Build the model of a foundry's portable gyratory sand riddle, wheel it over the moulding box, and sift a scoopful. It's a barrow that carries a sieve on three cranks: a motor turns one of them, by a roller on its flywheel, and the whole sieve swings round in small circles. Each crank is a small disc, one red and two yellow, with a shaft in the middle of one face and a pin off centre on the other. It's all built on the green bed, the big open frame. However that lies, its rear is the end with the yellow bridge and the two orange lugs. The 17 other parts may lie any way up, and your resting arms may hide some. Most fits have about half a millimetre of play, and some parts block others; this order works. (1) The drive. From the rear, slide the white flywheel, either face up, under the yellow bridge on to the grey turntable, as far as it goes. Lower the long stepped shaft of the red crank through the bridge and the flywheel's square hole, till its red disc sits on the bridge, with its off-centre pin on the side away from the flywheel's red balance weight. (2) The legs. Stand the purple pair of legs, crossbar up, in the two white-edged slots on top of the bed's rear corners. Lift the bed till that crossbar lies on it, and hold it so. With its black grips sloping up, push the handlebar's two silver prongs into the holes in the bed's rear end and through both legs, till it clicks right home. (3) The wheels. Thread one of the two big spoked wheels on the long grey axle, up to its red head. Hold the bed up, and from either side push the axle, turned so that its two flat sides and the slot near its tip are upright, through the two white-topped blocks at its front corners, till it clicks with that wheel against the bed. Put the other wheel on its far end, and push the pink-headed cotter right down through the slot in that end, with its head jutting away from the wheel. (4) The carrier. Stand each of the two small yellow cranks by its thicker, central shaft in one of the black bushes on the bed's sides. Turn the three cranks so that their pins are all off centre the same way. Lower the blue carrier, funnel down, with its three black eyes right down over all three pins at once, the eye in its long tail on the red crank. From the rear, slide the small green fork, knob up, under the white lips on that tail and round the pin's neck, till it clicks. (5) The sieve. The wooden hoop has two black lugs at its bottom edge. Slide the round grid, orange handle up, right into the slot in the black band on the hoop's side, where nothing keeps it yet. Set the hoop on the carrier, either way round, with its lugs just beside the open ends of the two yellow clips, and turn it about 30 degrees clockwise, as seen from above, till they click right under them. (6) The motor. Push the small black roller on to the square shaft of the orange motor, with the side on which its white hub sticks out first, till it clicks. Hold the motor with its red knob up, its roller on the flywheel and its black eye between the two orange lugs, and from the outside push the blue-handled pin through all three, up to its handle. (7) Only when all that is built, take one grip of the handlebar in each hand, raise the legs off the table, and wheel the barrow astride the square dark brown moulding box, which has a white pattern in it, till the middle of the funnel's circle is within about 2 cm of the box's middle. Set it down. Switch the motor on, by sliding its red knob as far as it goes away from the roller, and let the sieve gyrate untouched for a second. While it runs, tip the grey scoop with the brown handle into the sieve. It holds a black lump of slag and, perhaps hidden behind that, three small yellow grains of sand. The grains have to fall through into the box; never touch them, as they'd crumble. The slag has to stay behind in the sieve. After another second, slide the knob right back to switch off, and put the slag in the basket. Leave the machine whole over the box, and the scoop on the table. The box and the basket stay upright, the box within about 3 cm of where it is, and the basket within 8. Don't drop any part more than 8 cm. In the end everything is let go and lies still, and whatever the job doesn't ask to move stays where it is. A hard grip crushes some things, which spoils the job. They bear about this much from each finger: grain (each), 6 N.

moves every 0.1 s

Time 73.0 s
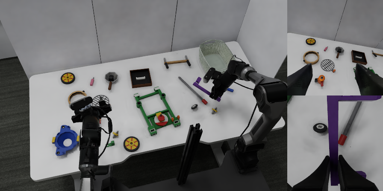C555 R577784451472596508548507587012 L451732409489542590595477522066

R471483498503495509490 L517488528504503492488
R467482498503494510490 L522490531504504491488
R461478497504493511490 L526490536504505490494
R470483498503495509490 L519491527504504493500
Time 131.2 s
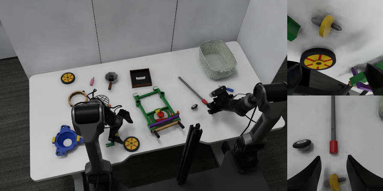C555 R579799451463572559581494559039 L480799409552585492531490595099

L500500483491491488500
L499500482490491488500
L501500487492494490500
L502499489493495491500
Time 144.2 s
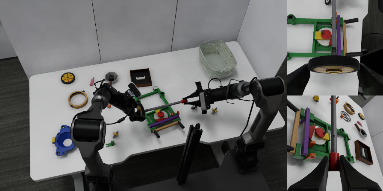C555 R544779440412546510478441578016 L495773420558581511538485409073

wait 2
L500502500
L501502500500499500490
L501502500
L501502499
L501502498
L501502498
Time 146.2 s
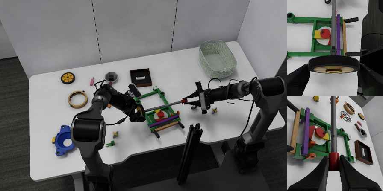C555 R544779440412546510478441578016 L495774420558581511539484409073

L502499504
L502499504
L503499504
L502499504
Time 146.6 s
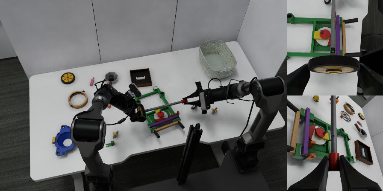C555 R544779440412546510478441578016 L496773420558581511539483410073

L501499504
L501500504
L501500504
L500500503
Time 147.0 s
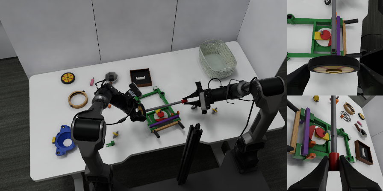C555 R544779440412546510478441578016 L496773420558581510539483410073

hold
L501500501
L502500501
L504500502
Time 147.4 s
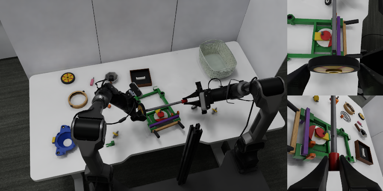C555 R544779440412546510478441578016 L497773421558580510539483410073

L505501502
L504501502
L502500501
hold
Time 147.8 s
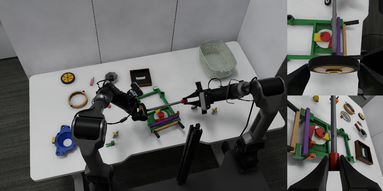C555 R544779440412546510478441578016 L498774421558581510539483410073

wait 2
R498499499 L503500501
R495499498 L506501502
R493499497 L507501503
R493499497 L507500504
R493499498 L506501505
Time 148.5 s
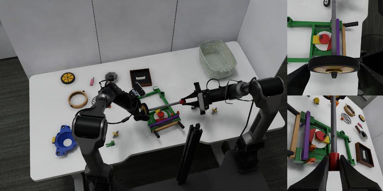C555 R542779438411546509478441578016 L500774421559581510539483409073

R494499498 L506501505
R494498498 L506501505
R493498498 L507501505
R494498499 L506500504
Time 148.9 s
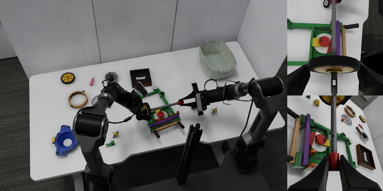C555 R539779437411546508478442578016 L502775422558581509539482409073

R494497499 L506500504
R494497499 L507500505
R495497499 L507500505
R494497499 L507500505
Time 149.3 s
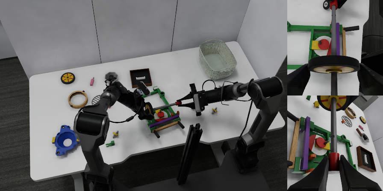C555 R537779436411546508477442578016 L504775423558581509539482409073

R494497499 L507500505
R495497499 L506499505
R494497499 L506499505
R494497499 L506500506
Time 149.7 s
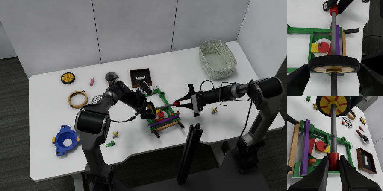C555 R535778435411546508478442578016 L507776424558581509539482410073

R494497500 L506500506
R494497500 L507500506
R493496499 L507499506
R494496500 L506499506
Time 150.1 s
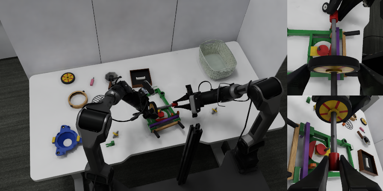C555 R532778434412546508478443579016 L509776425558581509539482410073

R494496500 L506498506
R493496500 L507498507
R493495500 L506498506
R493495501 L506499507
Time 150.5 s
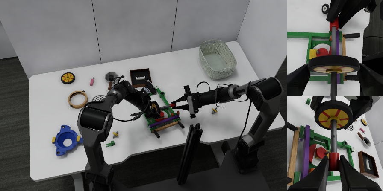C555 R530778433412546508478443579016 L512777425558581508539481410073

R492495501502501500490 L507498507
R493495501 L506498507
R492495501 L506498508503499500490
R492495501 L507498508
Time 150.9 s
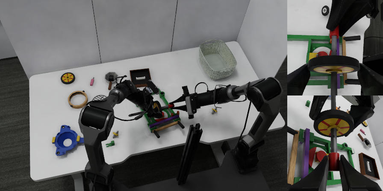C555 R528778432412546509478443580016 L514777426558581509538482409073

R492495501 L506498507
R492495501 L506498507
R492495501 L506498507
R492494501 L506498508
